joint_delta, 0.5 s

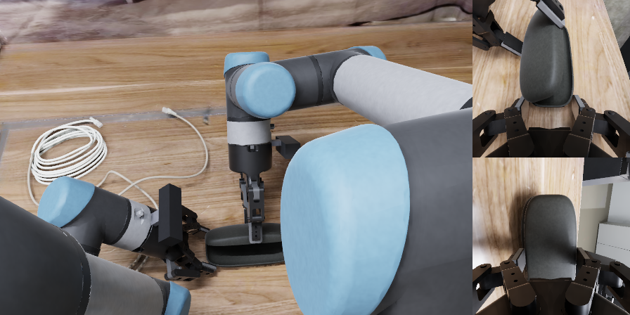R joints -172 -55 89 -81 -83 94, 443 -24 56, -69 2 -72, -72 -3 69, 62. L joints -202 -62 136 -183 -128 61, 423 61 20, 0 -67 -74, -100 0 0, 55. Camera 92 37 783, 57 -5 -82, -9 -100 0

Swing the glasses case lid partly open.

R495563417618506484460 L500500500500500500461
